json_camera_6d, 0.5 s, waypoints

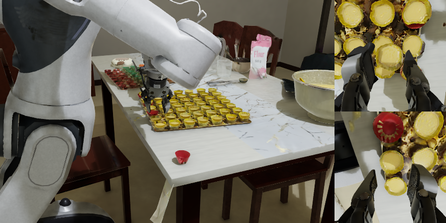R -37 -7 1068, -6 75 66, 98 -7 17, 46. L -51 -105 1267, 9 100 5, -97 9 -23, 37. Camera 450, 0 -93 -37
{"right": {"position": [-0.037, -0.007, 1.068], "rotation": [-0.171, -0.661, 0.731, 0.984, -0.071, 0.166], "gripper": 0.046}, "left": {"position": [-0.051, -0.105, 1.267], "rotation": [0.229, 0.025, -0.973, -0.970, 0.094, -0.226], "gripper": 0.037}}

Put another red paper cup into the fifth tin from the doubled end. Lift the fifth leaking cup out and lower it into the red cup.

{"right": {"position": [0.003, 0.038, 0.954], "rotation": [0.050, -0.664, 0.746, 0.998, 0.015, -0.054], "gripper": 0.044}, "left": {"position": [-0.053, -0.058, 1.160], "rotation": [0.220, 0.023, -0.975, -0.972, 0.086, -0.217], "gripper": 0.034}}
